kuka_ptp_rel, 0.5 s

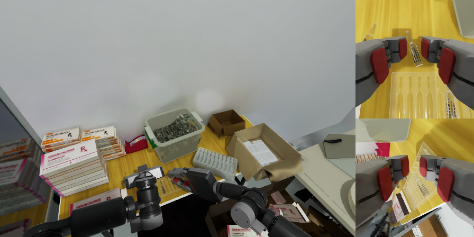R joints -87 104 -131 71 10 -30 -114, 517 21 38, 49 66 -57, -33 -47 -82, 29. L joints -109 -122 151 -39 34 75 -97, 544 167 23, 54 20 -82, 34 -94 0, 33. Torso joints 88. Base. Camera 79 -2 814, 75 0 -66, 1 -100 1

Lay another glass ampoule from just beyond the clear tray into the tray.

R: GRIP(30.3)
L: PTP_REL {A1 -0.20, A2 -0.08, A3 0.03, A4 1.77, A5 0.07, A6 -1.27, A7 -0.87}
L: GRIP(33.6)
